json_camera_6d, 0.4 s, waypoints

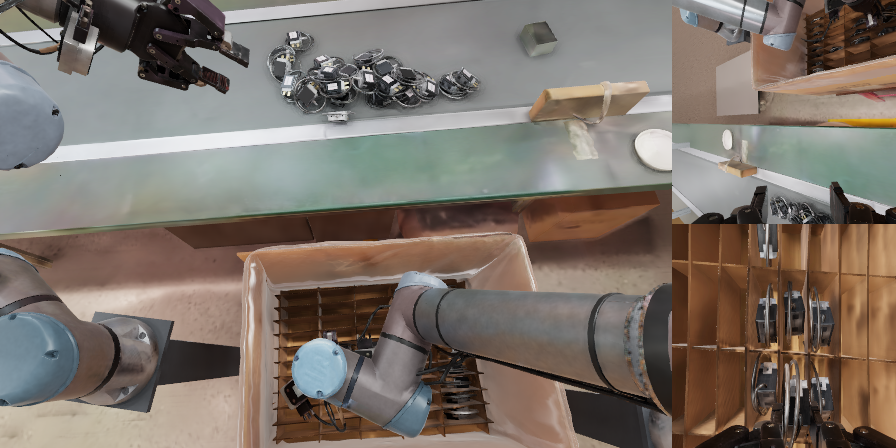R -2 308 766, 7 36 93, 9 93 -37, 24. L -136 -200 456, 75 20 63, -66 31 68, 52. Camera 737, -6 -36 -93
{"right": {"position": [-0.002, 0.308, 0.766], "rotation": [0.993, -0.112, -0.029, 0.093, 0.926, -0.367], "gripper": 0.024}, "left": {"position": [-0.136, -0.200, 0.456], "rotation": [0.058, 0.928, -0.369, -0.660, 0.313, 0.683], "gripper": 0.052}}

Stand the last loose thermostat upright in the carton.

{"right": {"position": [-0.001, 0.317, 0.789], "rotation": [0.993, -0.114, -0.027, 0.096, 0.926, -0.366], "gripper": 0.000}, "left": {"position": [-0.136, -0.200, 0.456], "rotation": [0.058, 0.928, -0.369, -0.659, 0.313, 0.684], "gripper": 0.052}}
